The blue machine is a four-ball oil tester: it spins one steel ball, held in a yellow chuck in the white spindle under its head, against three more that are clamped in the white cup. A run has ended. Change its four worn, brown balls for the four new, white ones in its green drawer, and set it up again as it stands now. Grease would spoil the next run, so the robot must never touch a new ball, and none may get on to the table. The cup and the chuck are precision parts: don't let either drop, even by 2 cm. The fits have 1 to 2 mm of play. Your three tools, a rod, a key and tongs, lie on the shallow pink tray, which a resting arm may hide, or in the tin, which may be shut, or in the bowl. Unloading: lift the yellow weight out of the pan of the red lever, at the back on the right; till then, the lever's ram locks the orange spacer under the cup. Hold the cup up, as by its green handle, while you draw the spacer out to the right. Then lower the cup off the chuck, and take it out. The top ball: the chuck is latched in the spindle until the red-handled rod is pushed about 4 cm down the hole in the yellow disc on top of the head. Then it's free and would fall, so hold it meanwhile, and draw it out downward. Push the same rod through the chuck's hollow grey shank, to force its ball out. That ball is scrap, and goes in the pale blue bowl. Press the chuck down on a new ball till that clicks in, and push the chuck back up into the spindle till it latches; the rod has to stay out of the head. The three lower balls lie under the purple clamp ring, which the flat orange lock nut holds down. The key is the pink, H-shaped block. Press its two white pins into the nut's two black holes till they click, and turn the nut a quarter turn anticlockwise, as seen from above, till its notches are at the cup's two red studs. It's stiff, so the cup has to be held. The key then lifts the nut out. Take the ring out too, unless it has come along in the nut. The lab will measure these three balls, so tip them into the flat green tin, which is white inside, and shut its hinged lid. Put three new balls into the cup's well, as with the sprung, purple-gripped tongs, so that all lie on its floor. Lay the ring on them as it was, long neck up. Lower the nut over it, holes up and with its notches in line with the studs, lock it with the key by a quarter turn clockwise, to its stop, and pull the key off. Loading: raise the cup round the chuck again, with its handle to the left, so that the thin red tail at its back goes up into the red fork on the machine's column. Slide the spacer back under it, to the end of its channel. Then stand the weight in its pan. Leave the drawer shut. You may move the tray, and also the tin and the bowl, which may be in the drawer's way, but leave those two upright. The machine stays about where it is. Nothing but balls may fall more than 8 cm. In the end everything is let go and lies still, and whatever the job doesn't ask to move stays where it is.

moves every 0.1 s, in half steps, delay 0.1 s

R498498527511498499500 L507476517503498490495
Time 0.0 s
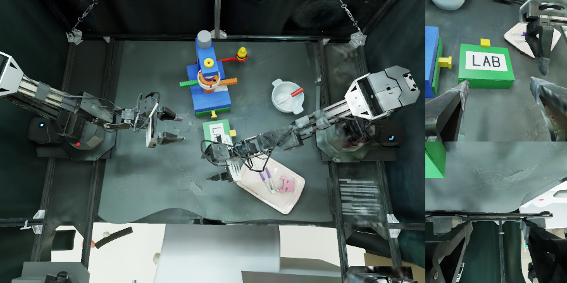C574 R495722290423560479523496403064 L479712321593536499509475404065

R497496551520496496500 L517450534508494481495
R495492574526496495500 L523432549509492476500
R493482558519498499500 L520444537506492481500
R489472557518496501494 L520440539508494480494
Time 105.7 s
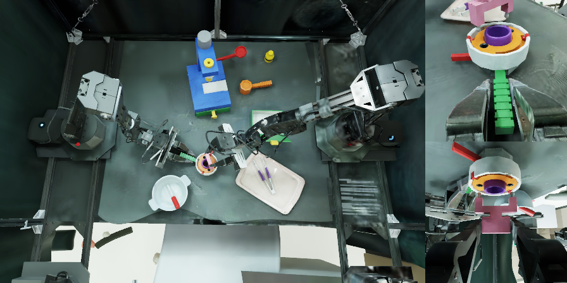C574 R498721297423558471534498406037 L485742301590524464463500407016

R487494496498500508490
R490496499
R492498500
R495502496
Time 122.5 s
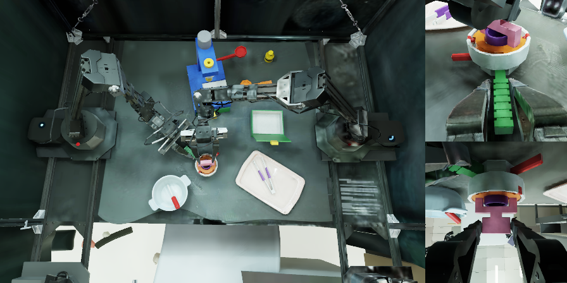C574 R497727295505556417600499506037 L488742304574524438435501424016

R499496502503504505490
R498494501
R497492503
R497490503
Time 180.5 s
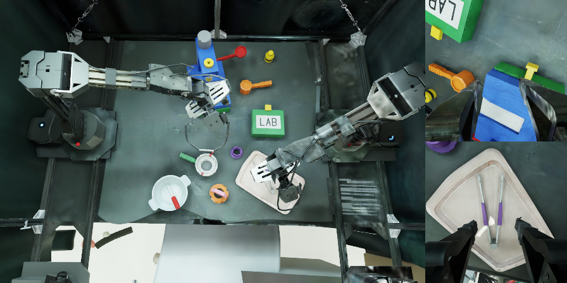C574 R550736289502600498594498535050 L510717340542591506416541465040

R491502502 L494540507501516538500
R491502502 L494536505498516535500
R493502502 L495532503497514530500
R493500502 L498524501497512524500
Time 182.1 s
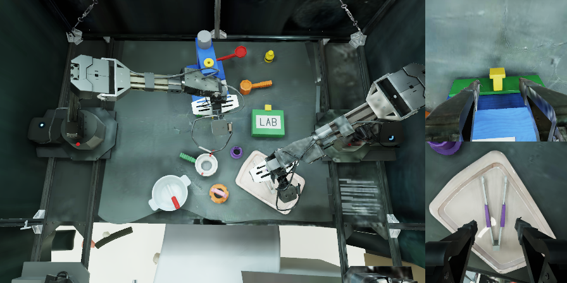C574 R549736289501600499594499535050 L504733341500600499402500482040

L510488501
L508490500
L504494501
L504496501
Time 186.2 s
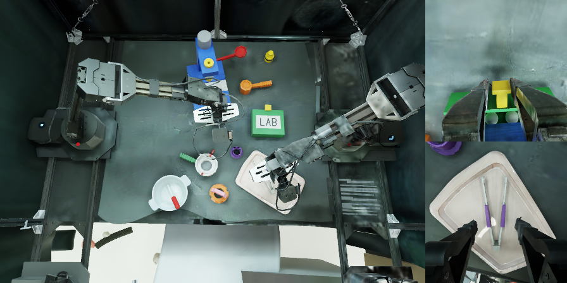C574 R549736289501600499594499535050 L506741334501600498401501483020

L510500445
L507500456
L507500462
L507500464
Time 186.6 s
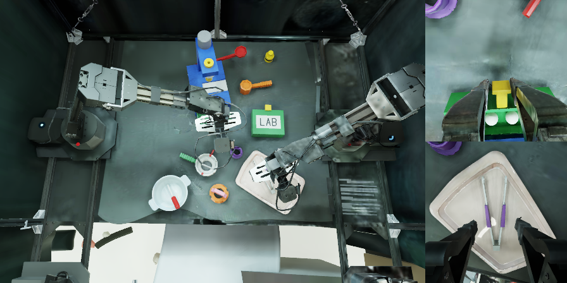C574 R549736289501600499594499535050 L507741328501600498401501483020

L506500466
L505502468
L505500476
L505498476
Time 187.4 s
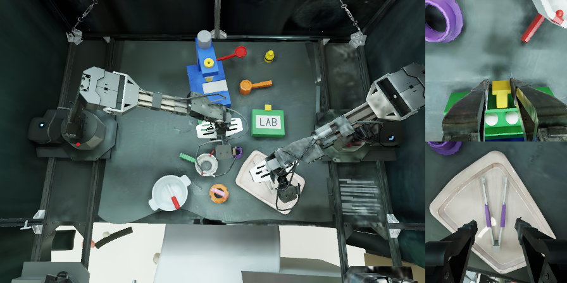C574 R549736289501600499594499535050 L508741323501600498401501483020

L503500484
L502502488
L502500486
L501500490
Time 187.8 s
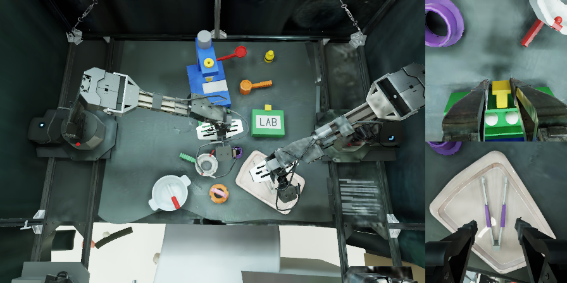C574 R549736289501600499594499535050 L508741322501600498401501483020

L500500492
L502500494
hold
hold
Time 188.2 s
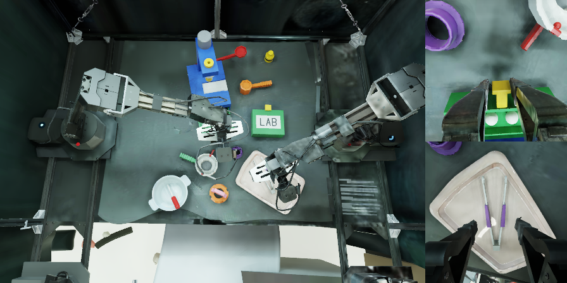C574 R549736289501600499594499535050 L508741321501600499401501483020

hold
R500514500
R500526500498498499500
R502530501
R507532504
R509530505
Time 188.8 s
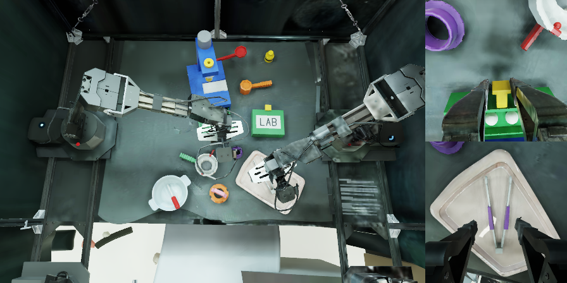C574 R548739289500600497594501535050 L508741321501600499401501483020

R509528505
R509526505
R509526505
R507526504
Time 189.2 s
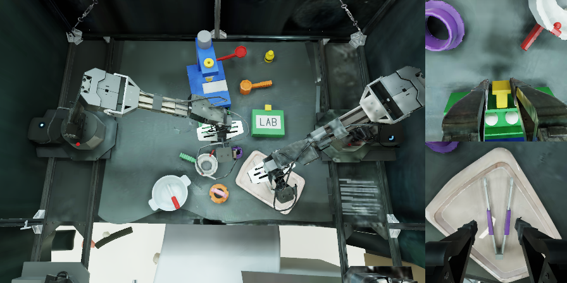C574 R548742289500600497594501535050 L508741321501600499401501483020

R509524505
R511518505
R511514505
R509510505
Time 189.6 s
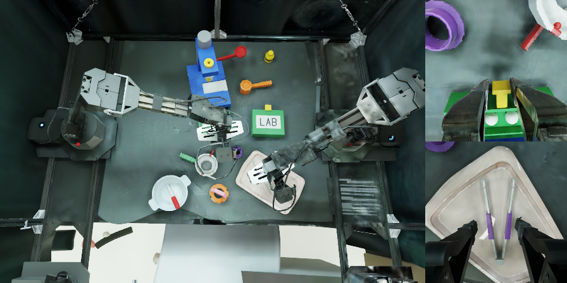C574 R548744289500600497594501535050 L508741321501600499401501483020

R509510505
R509510505
R511510505
R507506504
R503504503
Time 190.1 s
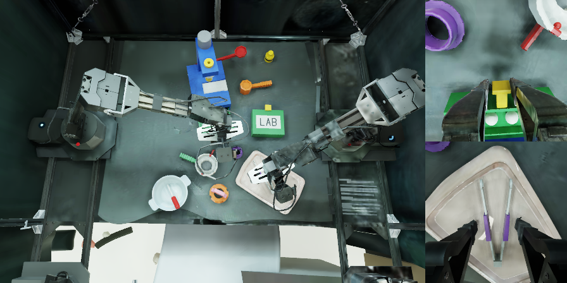C574 R549745289501600498594500535050 L508741321501600499401501483020

hold
hold
hold
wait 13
R500500500501500498464
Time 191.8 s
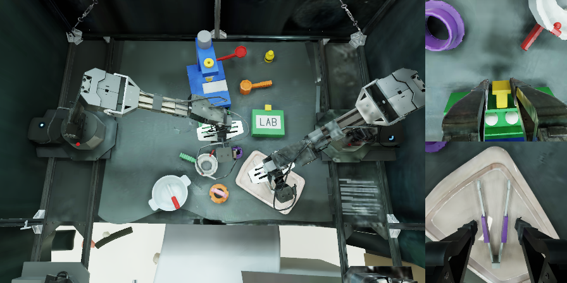C574 R549745289502600498594499535050 L508741321501600499401501483020

R500498500500500500464
R498500499500500500477
R498498499500500500494
hold
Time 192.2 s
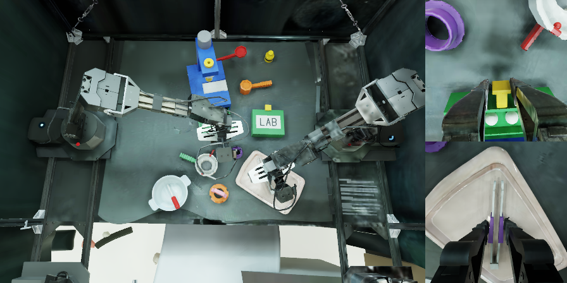C574 R549745289502600498593499535018 L508741321501600499401501483020

hold
hold
R500500500500500500507
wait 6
L499500498500500500514
L499502498500500500506
hold
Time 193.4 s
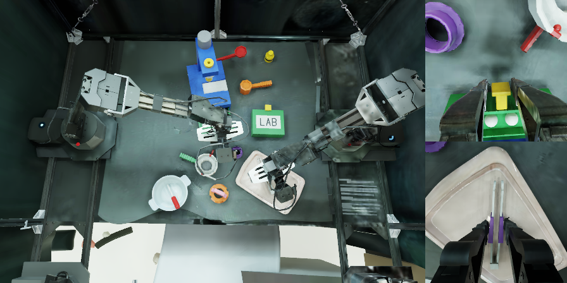C574 R549745289502600498593499535018 L508742320501600498401500483025

L498496512
L498496520500496500513
L499496518500496500513
L499496516500496500507
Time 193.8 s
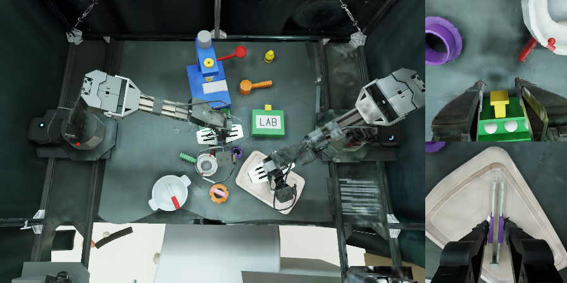C574 R549745289502600498593499535018 L508742319500600498401500484034

L500496508
L499496502
hold
hold
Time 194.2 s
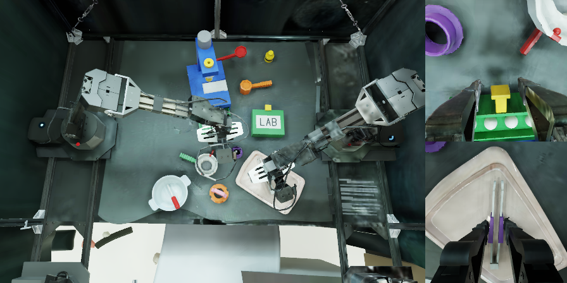C574 R549745289502600498593499535018 L508742320500600498401500483038

L500496500
L500466500
L501436498
L504430499
L514442473494496486500
L520452448489492476500
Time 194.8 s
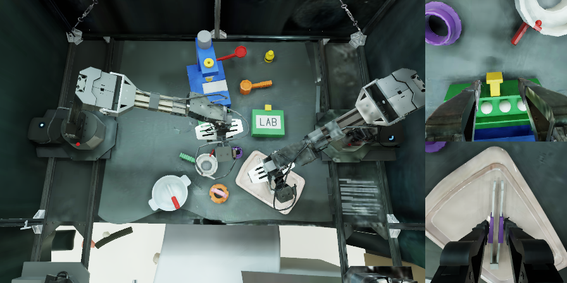C574 R549745289502600498593499535018 L507734320500600498402499482038

R500470500 L519464430483490472500
R500440500 L513478421481490473500
R499428498 L510486432484490478500
R493422496499502504500 L508484431482488478500
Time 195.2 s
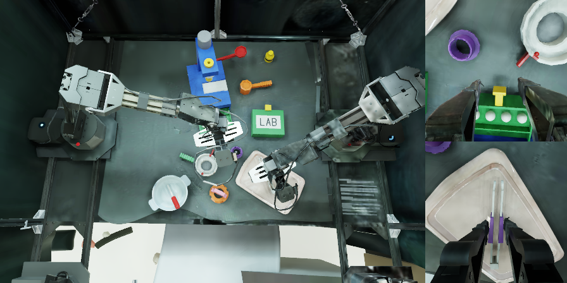C574 R549739290503600498593498536018 L510728309517598489405513473038

R487416494496504507500 L505484426478484475500
R491434495496504505500 L503486440483490480500
R471456487489514516500 L500486437480488482500
R449470481484522525500 L499482435477482479500
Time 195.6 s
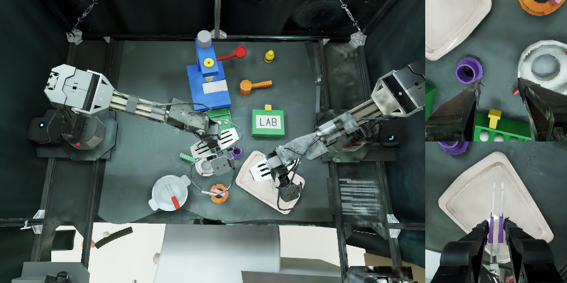C574 R548729288500600496594501534018 L510726300530593480410521463038

R432470475481528530500 L494478429472478475500
R428468474478528531500 L489480426471478477500
R428468476476528530500 L486480435471476479500
R427466480476530532500 L482484442471476479500
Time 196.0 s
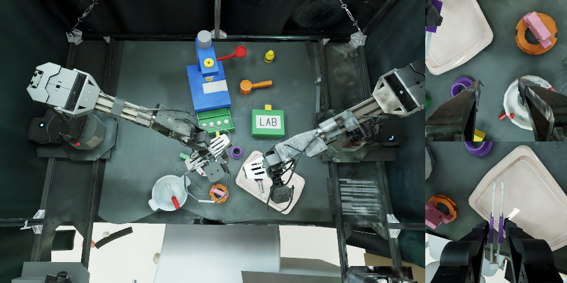C574 R536726284483597486597520517018 L509722289546584471420525446038

R427460484474532532500 L480484454471474479500
R429458485474530532500 L477488460472472481500
R431456488474530530500 L472492469472470483500
R434456491473530527500 L468494476473470486500
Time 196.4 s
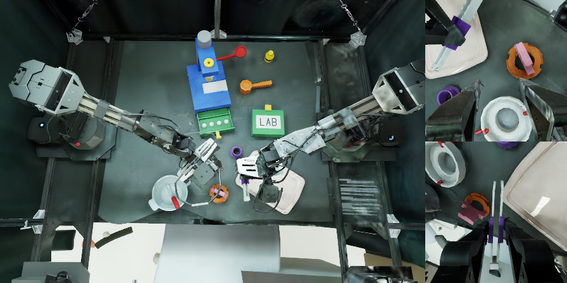C574 R525722282464590478593536496018 L505719282561572467434523428038

R433454494472532529500 L465498485473470486500
R434454499472532529500 L462502495475470486500
R437456502473530527500 L459508504477470487500
R446462505474528524500 L459512511480472490500
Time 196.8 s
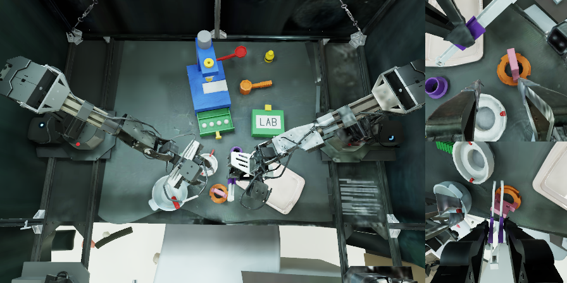C574 R514716281446580473584548473018 L498718282573561470452514413038

R460472507480522517500 L469514512488478492500
R472482504484516512500 L474514511491484495500
R479488506487514509500 L476516510495488496500
R484490506489512507500 L480514511497490497500
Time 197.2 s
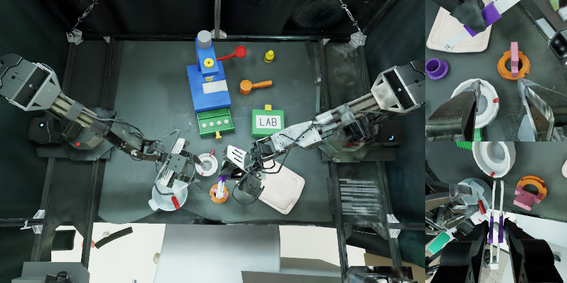C574 R508712282436572471576552460018 L493719285580555475464509407038

R488494507490510505500 L483514507497492497500
R488496505492510506500 L486514504496492499500
R488494507492510506500 L486516504498494499500
R490496505493508504500 L486514504498494499500
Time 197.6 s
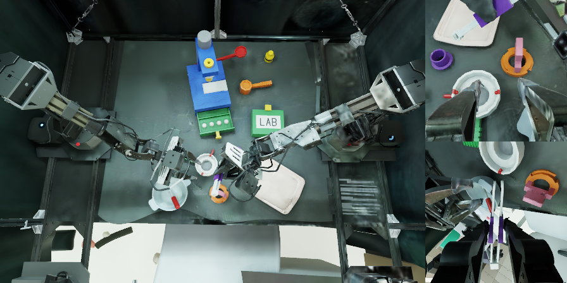C574 R505710282432568472572553454018 L490719287582553478470507405038

R494498507493508504500 L487514502499496498500
R496502505495506503500 L490514499
L495512496
R503504503 L498512493
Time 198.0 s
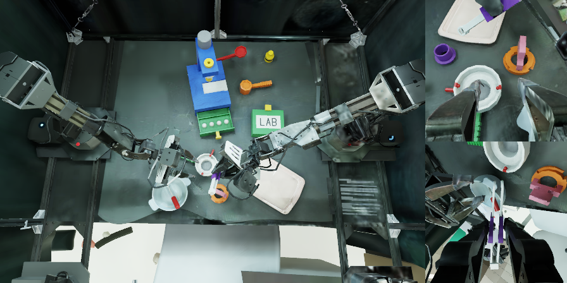C574 R504709283430566472570553452018 L489719288584551480473505404038

R503502503 L498514493
R503504503 L498514493
L498512493
L497514495
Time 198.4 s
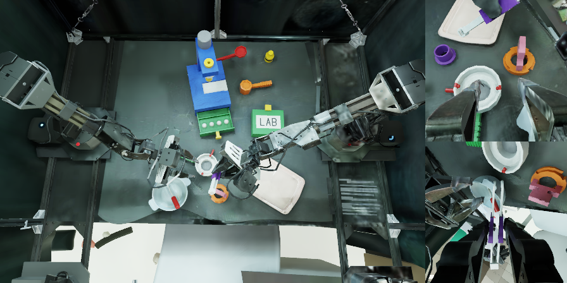C574 R504710283430566472569552451018 L489719288584551479473505404038

L499512496
L500508500
hold
hold
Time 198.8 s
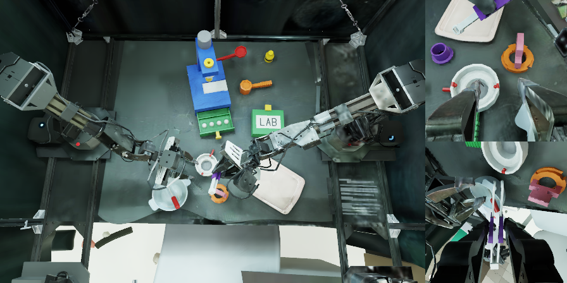C574 R504710283430566472569552450018 L489721287583551479472506404038

hold
R488490507492508506500 L479506521497488497500
R473482513484518512500 L460512544492476493500
R471482514483518514500 L458508542490476493500
R472488517486516512500 L456506547492476491500
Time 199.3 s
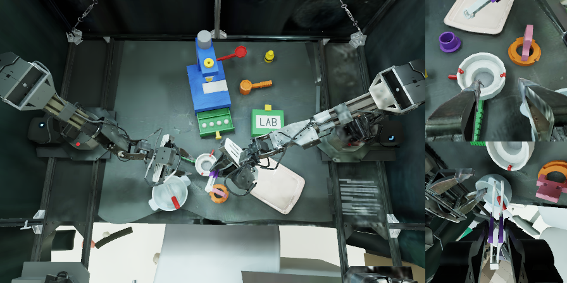C574 R501707285424560473562552441018 L484723293586549486482503402038

R472492517484516512500 L452506555493476489500
R473492521482518511500 L448508562495474490500
R472492523481518513500 L447506564497476489500
R474494524481518513500 L447504565499478489500
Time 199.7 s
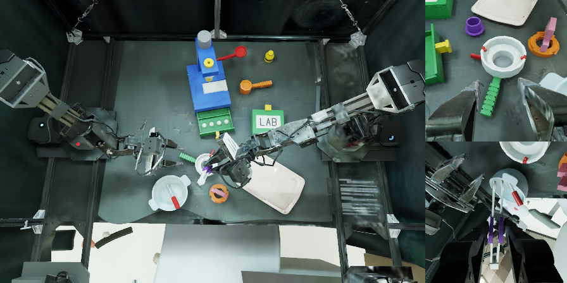C574 R497705287418552475553550431018 L477724301589545496496501400038

R474498524484518512500 L446506567499478489500
R482500518491512508500 L463504547500484492500
R480498523486516511500 L481502521501494496500
R477496535479522515500 L494502507
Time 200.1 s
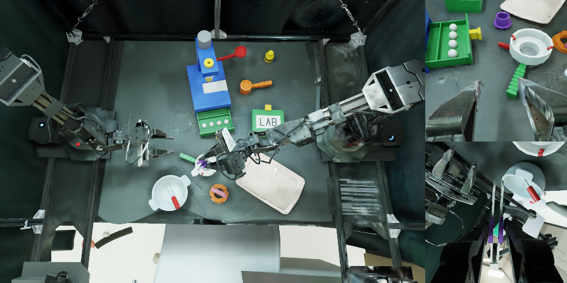C574 R492703292412543480540545421018 L469725311592539507508500400038

R474498546475528520500
R474500553475528520500 L497502503
R479506556475528520500 L497502503
R482510561475530520500 L497502503
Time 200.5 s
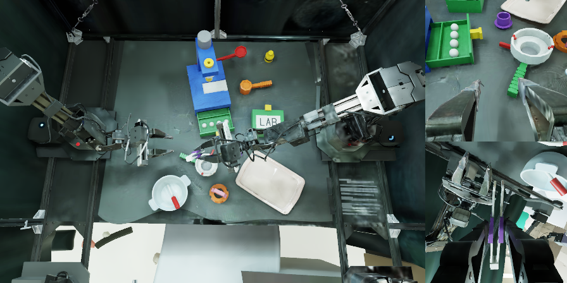C574 R488703299406531489523536410018 L469725311592539507507500400038

R489516564475530520500
R492518567475530522500
R499522573477530522500
R505530575479530521500
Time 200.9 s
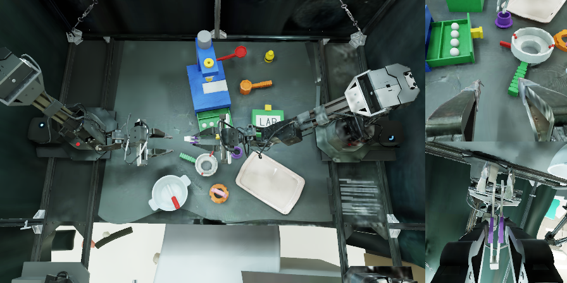C574 R486705312402517505498520402018 L468725311592539507507500400038

R512534577481530521500
R519540577482530520500
R517532553490520514500
R519530548492518512500
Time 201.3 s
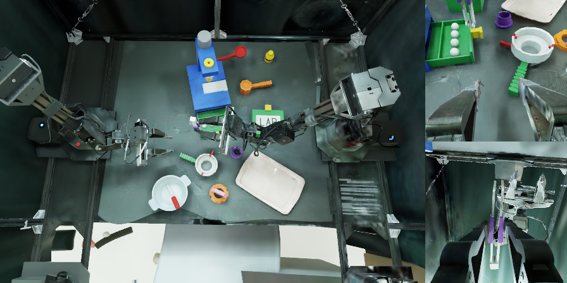C574 R488710325402506521479507402018 L468725311592539507507500400038

R522534544493516510500
R523534540495514511500
R520528537495514509500
R514520523498508506500
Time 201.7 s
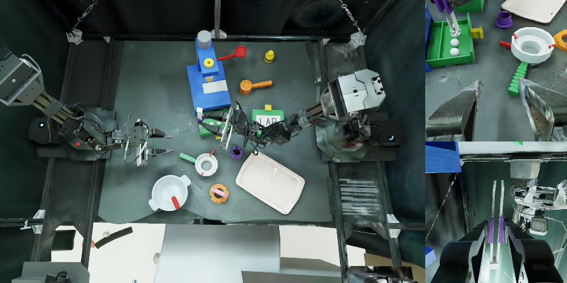C574 R491715332405500530470500405018 L468725311592539507507500400038

R509522511
R507526504
R505528504501502498500
R506526502
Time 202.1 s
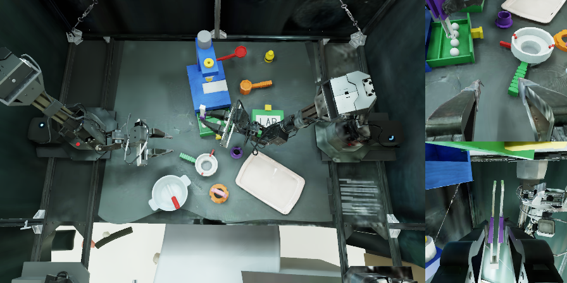C574 R492718334405499532468499405018 L468725311592539507507500400038

R502522499
R502522499
R502522499
R502516499502500501500
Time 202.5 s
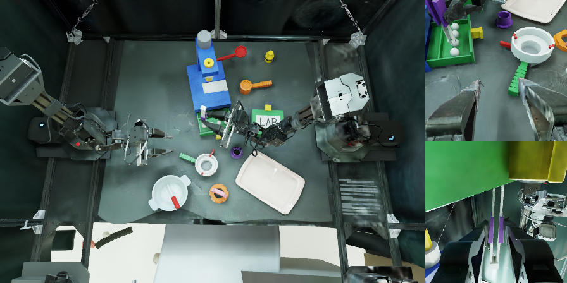C574 R493722335406500533467498406018 L468725311592539507507500400038

R501508498
R499504498
hold
hold
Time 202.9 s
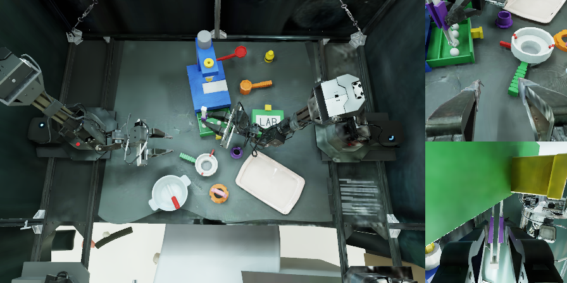C574 R493723335406500534466499406018 L468725311592539507507500400038

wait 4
R498500499500498500514
R498498499500498500507
hold
hold
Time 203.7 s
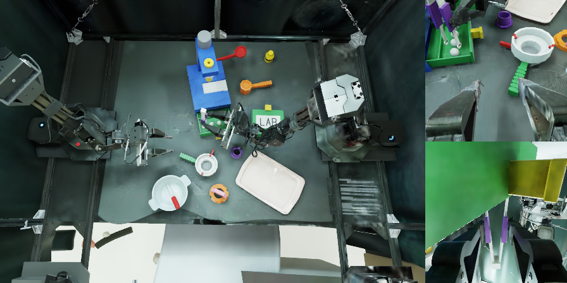C574 R493723334406500533467499406027 L468725311592539507507500400038

hold
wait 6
R499506498501500504500
R498514499502502507500
R499516498502500507500
